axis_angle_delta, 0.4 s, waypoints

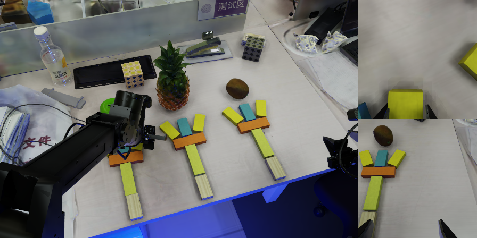R 241 -379 161, 82 1 -57, 0 -100 -1, 60. L 454 42 17, 45 -20 -87, -41 -91 -1, 28. Camera 3 52 720, 56 -15 -82, -27 -96 0

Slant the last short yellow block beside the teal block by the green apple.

right position: 0.0 -0.1 0.1; rotation: -0.59 0.57 0.58 0.9; gripper: 6.0
left position: -0.4 0.1 0.6; rotation: -0.89 0.45 -0.09 0.5; gripper: 4.3
